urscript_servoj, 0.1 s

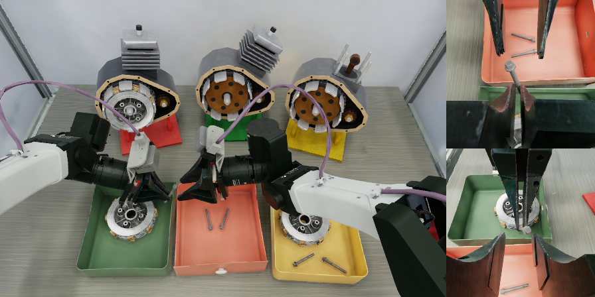R joints 33 112 66 27 -57 -16, 331 81 145, -3 98 -18, 100 3 0, 31. L joints -8 101 66 -39 62 71, 330 127 112, 2 -90 -44, -100 -3 1, 5. Camera 4 0 709, 60 1 -80, 2 -100 0
servoj([0.5828, 1.9493, 1.1599, 0.4633, -0.9875, -0.2834]) # right
rq_move(170) # right
servoj([-0.1395, 1.7545, 1.1572, -0.6813, 1.0822, 1.2361]) # left
rq_move(240) # left

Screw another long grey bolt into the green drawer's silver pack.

servoj([-0.1402, 1.7448, 1.1690, -0.6917, 1.0789, 1.2462]) # left
rq_move(255) # left
